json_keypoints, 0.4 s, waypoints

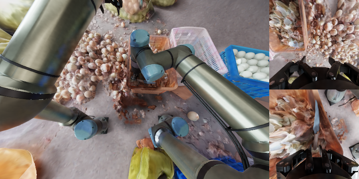R 351 -29 254, 0 0 -100, -89 46 0, 30. L 656 121 496, 40 -3 -92, 8 100 0, 87. Camera 74 4 768, 33 -3 -94, -3 -100 2
{"right": {"points": [351.0, -29.0, 374.4, 373.0, -40.4, 254.4, 328.8, -17.4, 254.5]}, "left": {"points": [608.6, 124.6, 605.7, 660.7, 174.1, 495.7, 652.0, 67.2, 495.8]}}

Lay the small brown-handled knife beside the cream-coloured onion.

{"right": {"points": [350.3, -29.6, 352.1, 372.0, -41.1, 232.0, 328.0, -18.1, 232.1]}, "left": {"points": [608.7, 124.5, 606.0, 660.8, 174.3, 496.0, 652.1, 67.0, 495.9]}}
